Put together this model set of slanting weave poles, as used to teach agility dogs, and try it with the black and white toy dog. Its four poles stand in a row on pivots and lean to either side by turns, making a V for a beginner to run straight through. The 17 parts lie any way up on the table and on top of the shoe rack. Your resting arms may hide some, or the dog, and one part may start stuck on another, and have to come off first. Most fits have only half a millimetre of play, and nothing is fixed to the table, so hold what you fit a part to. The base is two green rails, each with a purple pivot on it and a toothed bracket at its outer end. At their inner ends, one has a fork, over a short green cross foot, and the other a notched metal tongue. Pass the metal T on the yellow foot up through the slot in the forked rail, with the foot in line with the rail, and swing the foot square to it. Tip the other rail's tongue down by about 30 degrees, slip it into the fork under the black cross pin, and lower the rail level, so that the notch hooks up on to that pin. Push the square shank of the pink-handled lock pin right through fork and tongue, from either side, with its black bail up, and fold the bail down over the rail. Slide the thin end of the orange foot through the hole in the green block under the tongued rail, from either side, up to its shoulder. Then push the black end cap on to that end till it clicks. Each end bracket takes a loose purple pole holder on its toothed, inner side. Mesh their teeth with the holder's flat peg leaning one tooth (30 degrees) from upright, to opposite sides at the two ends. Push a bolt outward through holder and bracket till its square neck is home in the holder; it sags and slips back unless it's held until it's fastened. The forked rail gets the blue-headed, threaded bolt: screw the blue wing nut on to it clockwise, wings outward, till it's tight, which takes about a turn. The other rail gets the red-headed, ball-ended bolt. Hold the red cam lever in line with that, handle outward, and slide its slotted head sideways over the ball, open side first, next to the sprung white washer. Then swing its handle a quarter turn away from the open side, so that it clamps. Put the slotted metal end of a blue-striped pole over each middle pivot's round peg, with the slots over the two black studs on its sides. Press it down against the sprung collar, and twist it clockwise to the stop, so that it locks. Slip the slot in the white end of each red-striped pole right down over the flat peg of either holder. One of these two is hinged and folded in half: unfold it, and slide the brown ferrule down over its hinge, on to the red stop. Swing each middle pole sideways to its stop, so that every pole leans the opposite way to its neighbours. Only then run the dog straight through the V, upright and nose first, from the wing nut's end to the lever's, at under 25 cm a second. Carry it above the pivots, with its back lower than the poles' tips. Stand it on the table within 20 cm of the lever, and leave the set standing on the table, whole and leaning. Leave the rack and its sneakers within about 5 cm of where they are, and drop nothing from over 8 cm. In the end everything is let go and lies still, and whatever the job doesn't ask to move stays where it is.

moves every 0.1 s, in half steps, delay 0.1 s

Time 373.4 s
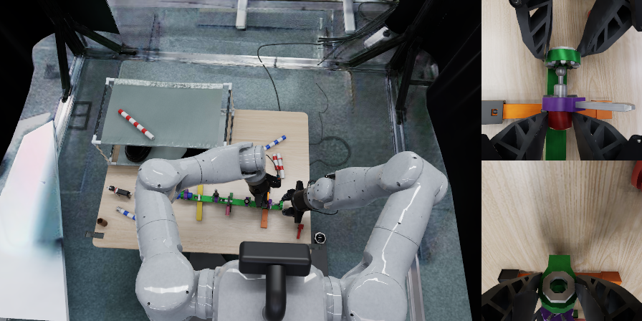C568 R532817332450586506487500401034e593689312 L521816333526592471490473404020e443717319

L513500495
L512500497
L512500499
L512500499
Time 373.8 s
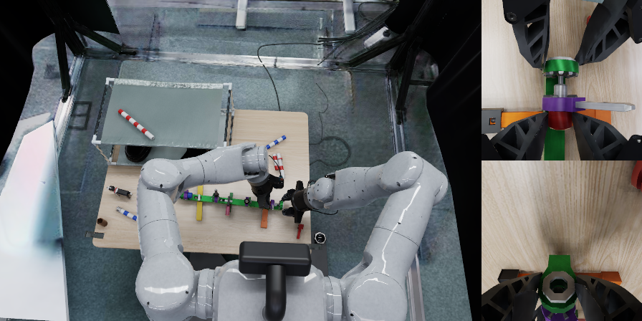C568 R532817332450586506487500401034e593689312 L523816333526592471489473404020e445718319

L512500499
L507500499
hold
hold
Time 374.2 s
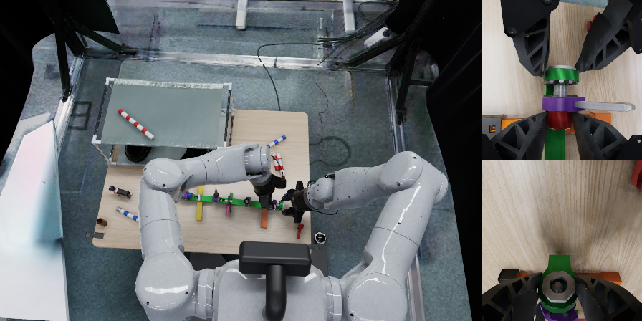C568 R532817332450586506487500401034e593689312 L525816333526592471489473404020e446718319

hold
L505500498501500503490
L510500498
L514500497
L512500499
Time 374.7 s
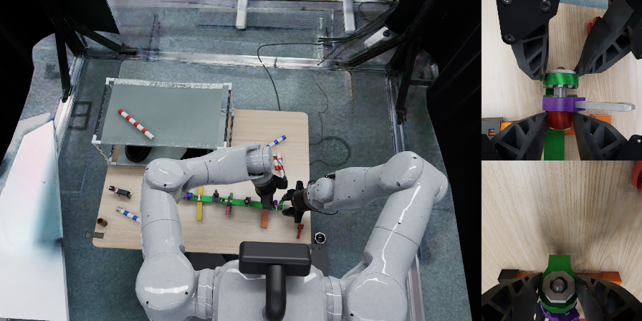C568 R532817332450586506487500401034e593689312 L526816332525592471490473404020e447718320

L512500499
L509500500
L509500500
L504500500
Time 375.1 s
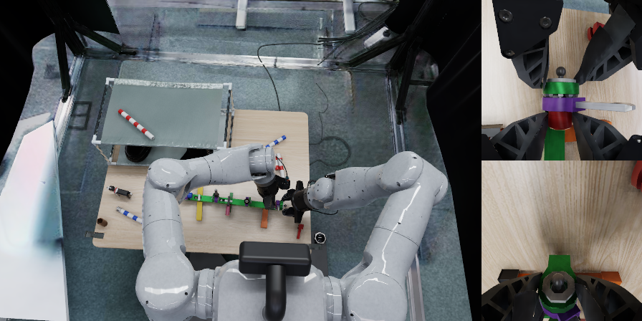C568 R532817332450586506487500401034e593689312 L528816332525592471490473404020e448719320

hold
hold
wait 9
R500500500499500502516
R500500500499500502516
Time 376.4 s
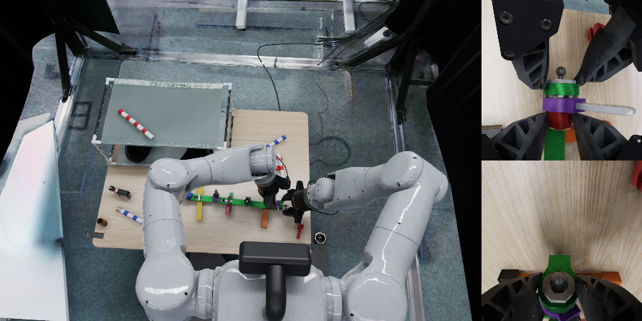C568 R533817332450586506487500401037e593689312 L528816332525592471490473404020e449719320

R499500502500500500512
hold
hold
hold
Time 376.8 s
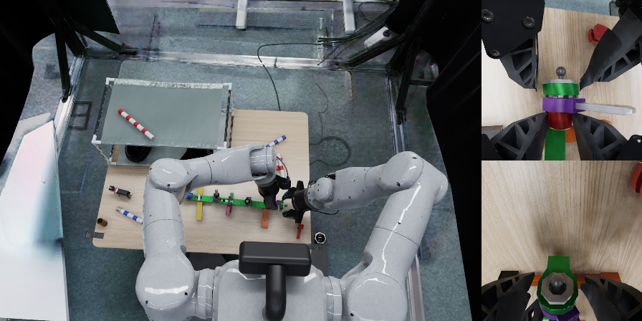C568 R533817332450587506487500401048e594688311 L528816332525592471490473404020e449719320

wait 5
R507484499
R516468498
R527458494498504499500
R530456491496510498500
R527470483493528495500
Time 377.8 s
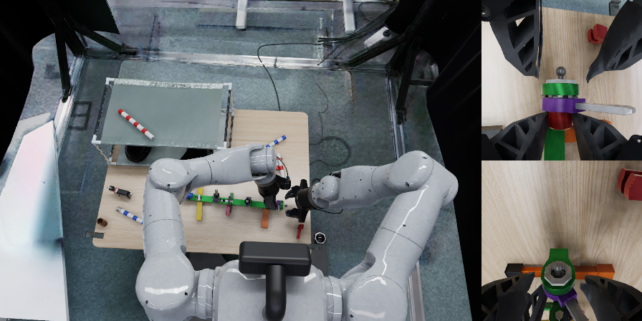C568 R537810331451587507484498401048e597683309 L528816332525592471490473404020e449719320

R524484475490540493500
R517496462486550492500
R515502461486558492500
R508504456485558494494
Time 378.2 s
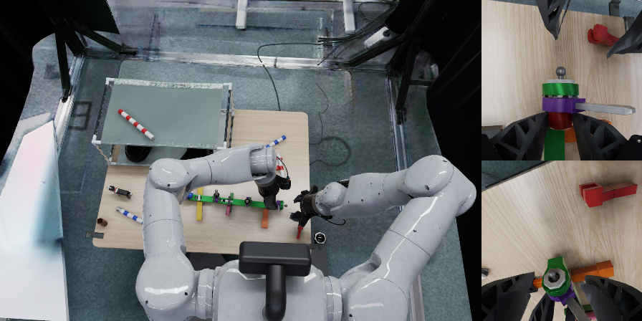C568 R541808327461590517449494414048e603681304 L528816332525592471490473404020e449719320

R508506456484558493494
R507506455484558491492
R505506454484558491495e525538483
R505506454485556494494e522540485
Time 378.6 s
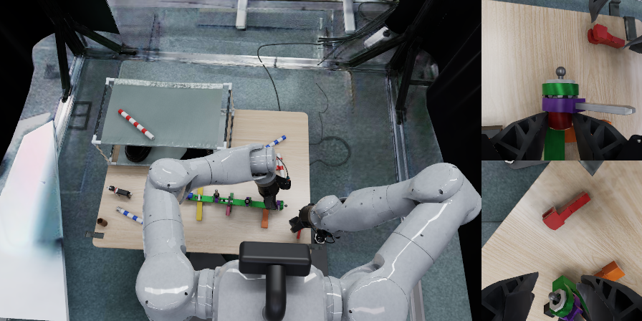C568 R545810319476595521417492445040e608686302 L528816332525592471490473404020e449719320

R503506458485554495500
R503506462485550494495
R504506467487546494500
R502506466489544495500
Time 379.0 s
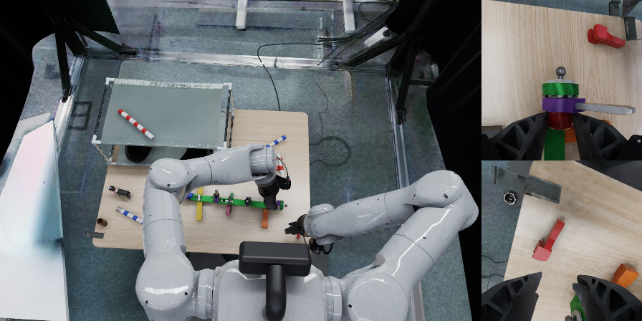C568 R547811313489598519402493481034e609692300 L528816332525592471490473404020e449719320

R504504467489542495500
R504504467489540495500
R506504472490538493500
R502504475491532496500
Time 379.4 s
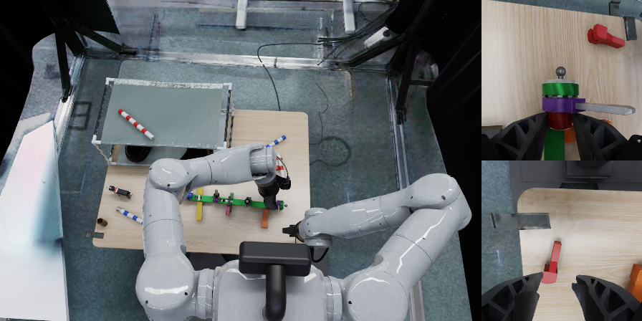C568 R549812307499599513401497512033e609697300 L528816332525592471490473404020e449719320

R501504478493528497500e506528492
R501504487496516498500e506520492
R499502493
hold
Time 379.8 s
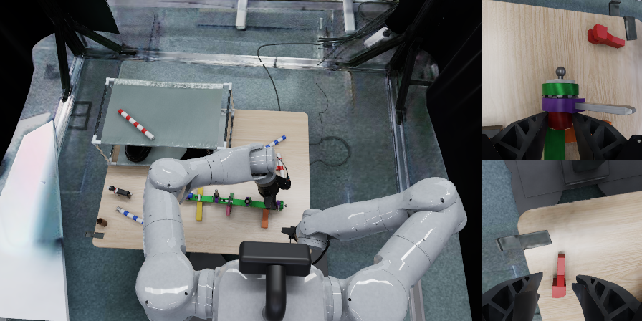C568 R549812304502599511403499524033e609701300 L528816332525592471490473404020e449719320

hold
R500522500
R499540502
R500542500
R501534498
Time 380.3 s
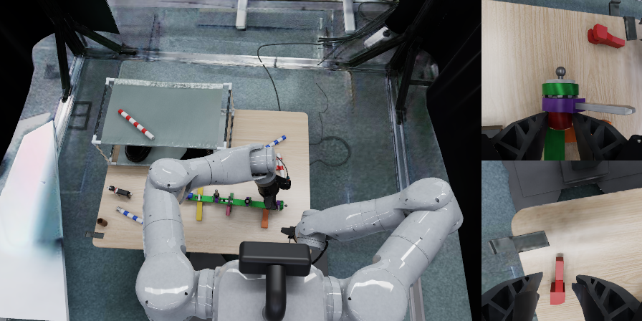C568 R548818305501599511403499524033e608703300 L528816332525592471490473404020e449719320

R500530500
R502524501
R503520499
R501516498
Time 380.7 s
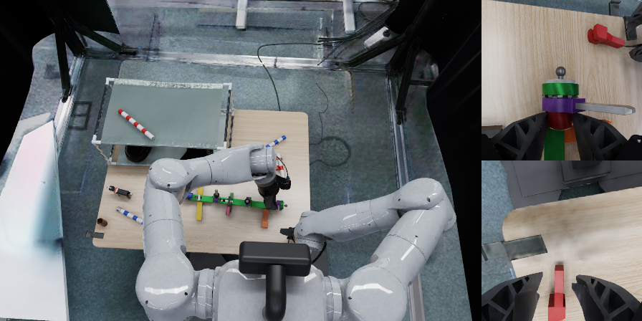C568 R548822305501599511403499524033e606706301 L528816332525592471490473404020e449719320

R501516498
R500516500
R502518501
R501512498
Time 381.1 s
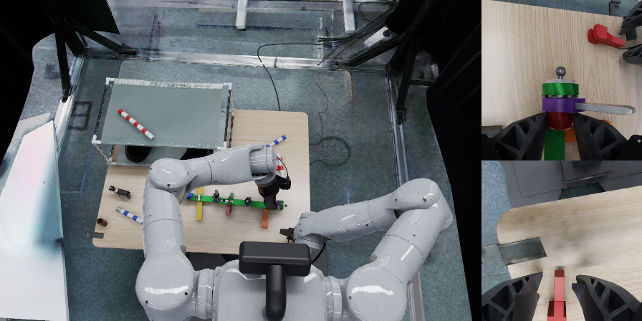C568 R549825306501599511403499524033e606708302 L528816332525592471490473404020e449719320

R501504498
hold
hold
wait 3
R501500498498500499466
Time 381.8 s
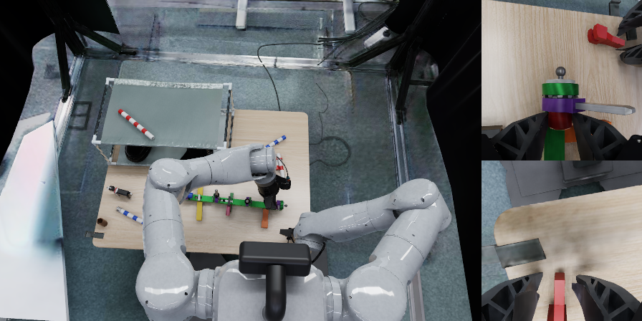C568 R549826306501599511403499524033e605709302 L528816332525592471490473404020e449719320

R501500498498500499466
R500500500500500500480
R499500502500500500492
R499500502500500500492
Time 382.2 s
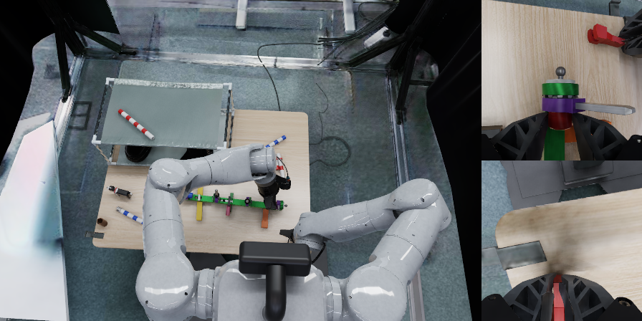C568 R549826305502600510403499524008e606708302 L528816332525592471490473404020e449719320

R499500502500500500492
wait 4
R500482500
R500464500
R501452503501496498492
R499448506502490496492
R499462513504474491492
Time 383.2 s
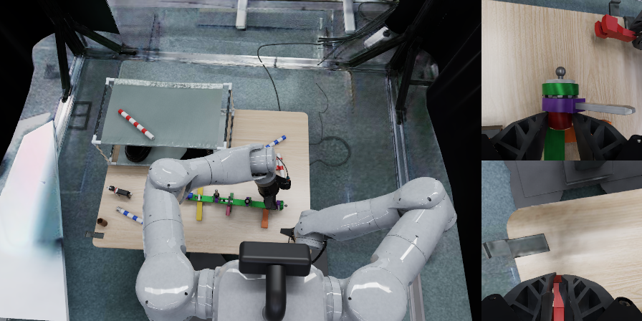C568 R549818306503599510402501520008e605704303 L528816332525592471490473404020e449719320

R500478520508460486492
R501492522508448482492
R501500522509442480492
R501504527510442478492e457494529
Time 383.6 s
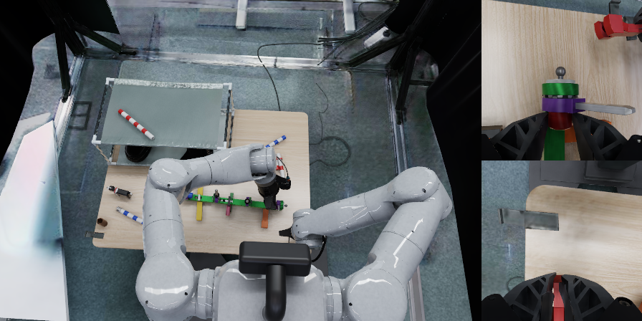C568 R548816310509598518402512486008e600700308 L528816332525592471490473404020e449719320

R504504526510442478492e458496525
R501506522509442480492
R506506522508442477492
R504504526508444477492
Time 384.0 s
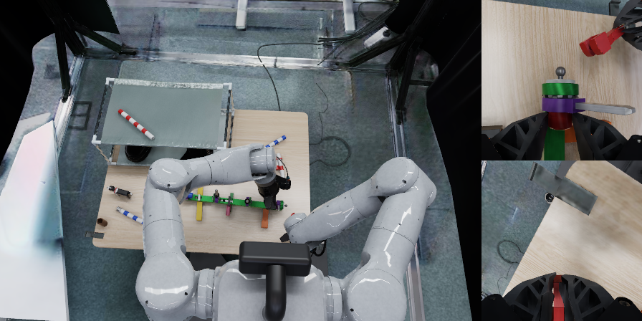C568 R548817315514595529419528448008e590698313 L528816332525592471490473404020e449719320

R504502526509446480492
R503502523508450482492
R505504519507454484492
R503504519507456484492e472494510
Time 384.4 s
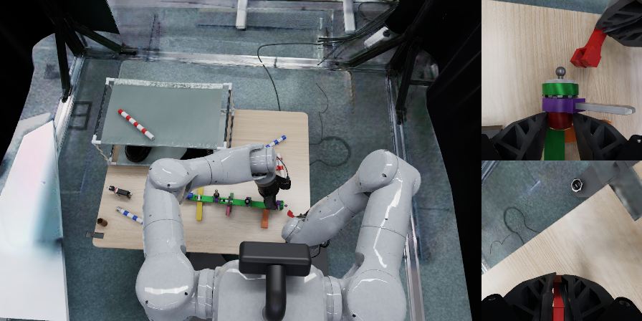C568 R548817320513591540447540425008e581695317 L528816332525592471490473404020e449719320

R505504518505456483492
R504504517506460485492
R504502517506462487492
R503502512506468487492
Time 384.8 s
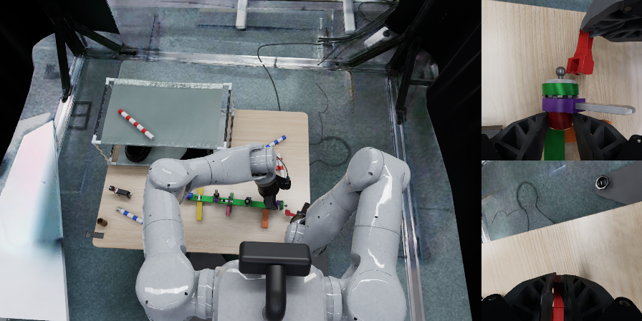C568 R548818323509588547476548416008e575694318 L528816332525592471490473404020e449719320

R505502513505472489492
R503502508502484495492
R505500502502494496492
hold
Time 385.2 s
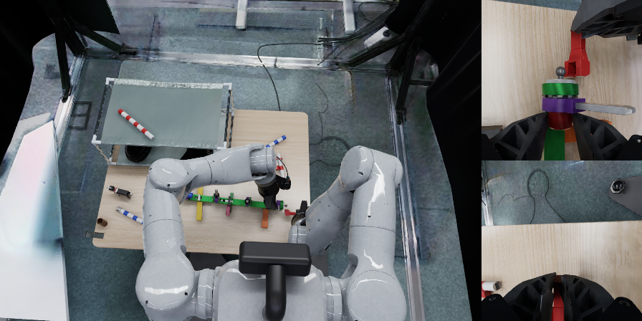C568 R548818325507586550489551415008e572693319 L528816332525592471490473404020e449719320

hold
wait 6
R496498505497500501492
R494494508496500500492
R491490516496500498492
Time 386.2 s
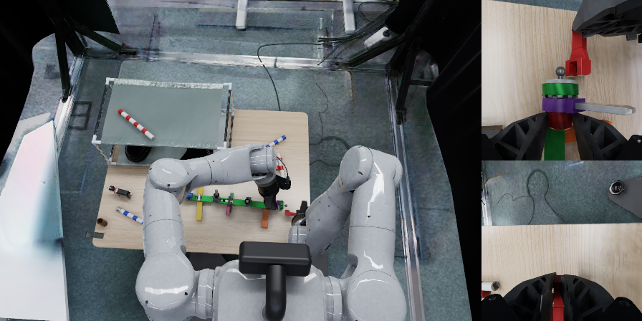C568 R548818325507587549490549414008e571693319 L528816332525592471490473404021e449719320

R492492514
R495496511
R498498504
R498498504
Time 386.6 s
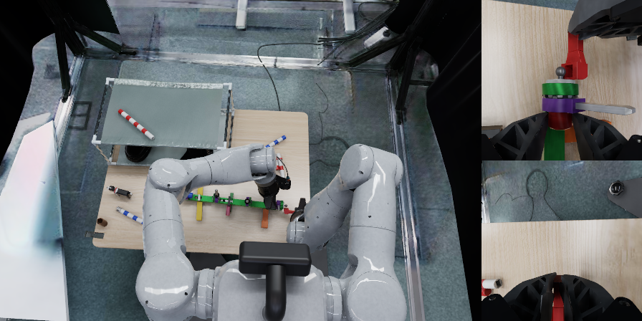C568 R547817327508587548490549413008e571691319 L528816332525592471490473404021e449719320

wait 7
R500500504
R499498506496500498492
R501496507
R500494511
R500496509
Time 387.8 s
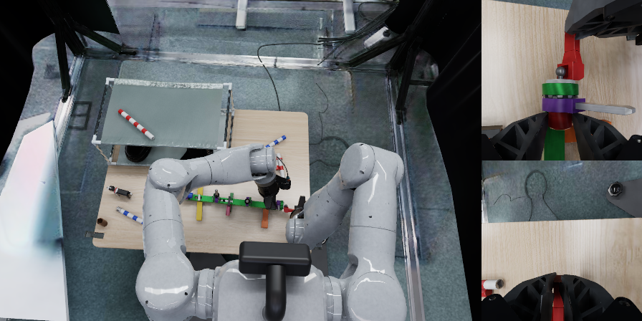C568 R547817328509588546490547412008e571689319 L528816332525592471490473404021e449719320

R500496509
R500496504
hold
hold
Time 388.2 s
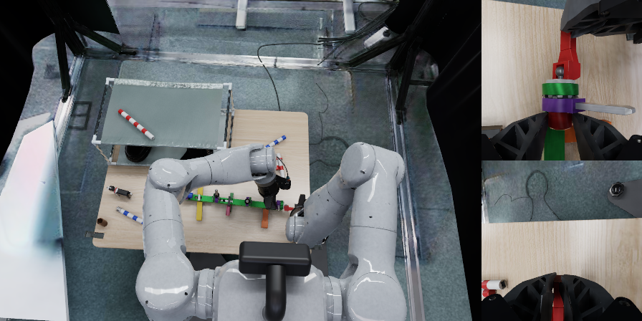C568 R547816329509588547490547412008e571688319 L528816332525592471490473404021e449719320

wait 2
R499498502
R499496506
R499496508498498499492
R500494511
R500494511
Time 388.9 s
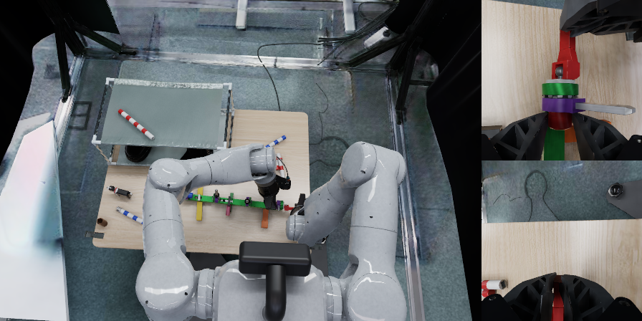C568 R548816329509589545491546412008e571687319 L528816332525592471490473404021e449719320

R500494511
R500494511
R500494511
R499496508
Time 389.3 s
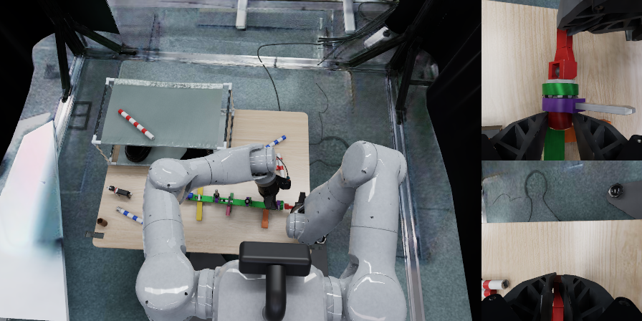C568 R548815330509589545491546411008e571686319 L528816332525592471490473404021e449719320

R499498508
R499498506
R498498505
R498498505
R498498505
R499498506
R499498506
R498498505
R498498505
R499498506
R499498506
R498498505
R498498505
R499498506
R497500501502510505492
R496502498504520511492
R497504497504526515492
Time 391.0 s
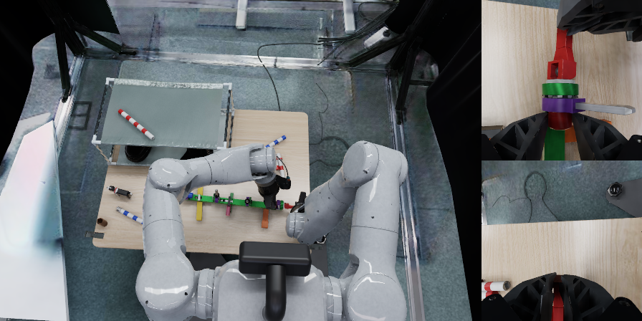C568 R547815330509589545484546413008e573687319 L528816332525592471490473404021e449719320

R496504494504526517492
R496504494504526515492
R495504496504526515492
R495506496504526515492
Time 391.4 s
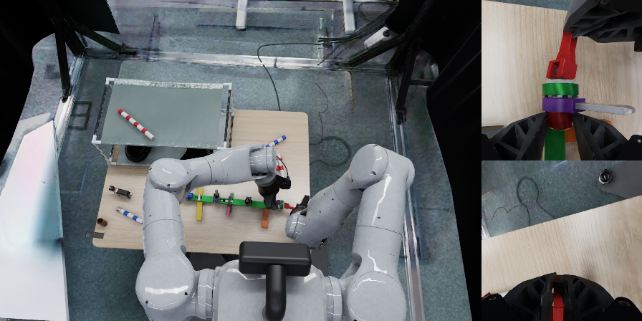C568 R547816328508589545463545418008e578691318 L528816332525592471490473404021e449719320

R493506495504526515492
R494504493504526515492
R494504493504526515492
R493504495505526513492
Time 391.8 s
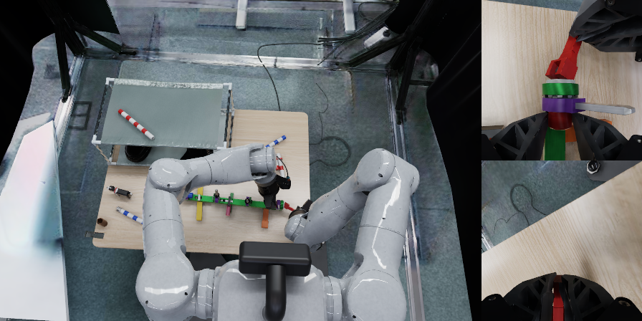C568 R546817327507588546445542428008e582696316 L528816332525592471490473404021e449719320

R493504497505526513492
R493504497504526515492
R493504497504526515492
R493504497504526515492
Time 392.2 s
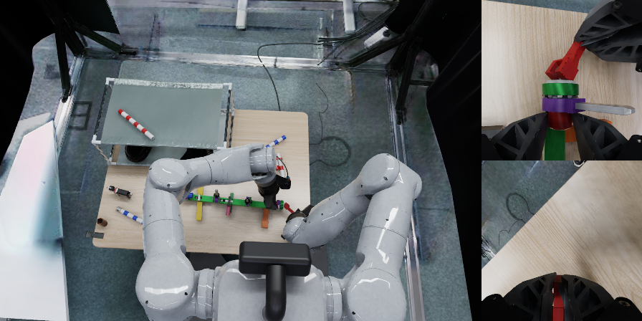C568 R544818325507588547429538440008e586701315 L528816332525592471490473404021e449719320

R493504497503526514492
R492504499503526514492
R492504499505526513492
R490504498505526513492
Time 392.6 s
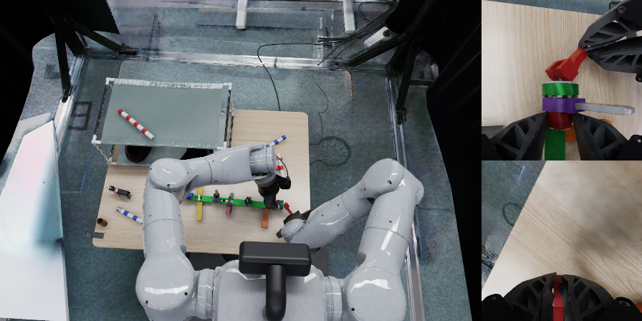C568 R543819324507587548416531455008e589705313 L528816332525592471490473404021e449719320

R490504498504528515492
R490504498503528514492e518528484
R489502500503526514492
R489502500504526515492
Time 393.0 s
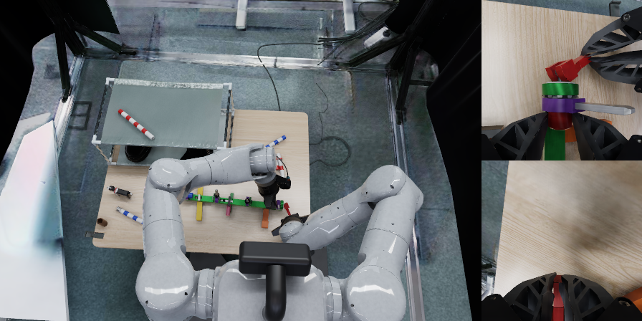C568 R541820324507587549407523472008e591710311 L528816332525592471490473404021e449719320

R491502500504526515492
R491502500504526515492
R491502500503526514492
R490502502503526514492
